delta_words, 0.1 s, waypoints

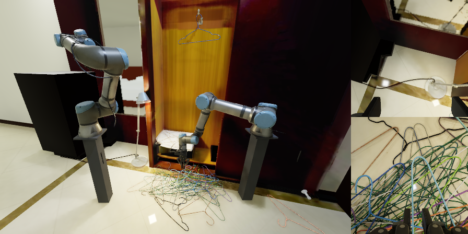R 82 924 1082, 1 92 -38, -85 21 48, 18. L -701 67 1307, -2 87 49, 100 0 3, 88. Camera 1149, 0 35 94, 100 -1 0

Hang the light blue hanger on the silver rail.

R down 75 near 35 tipaway 1 cw 1 close 1
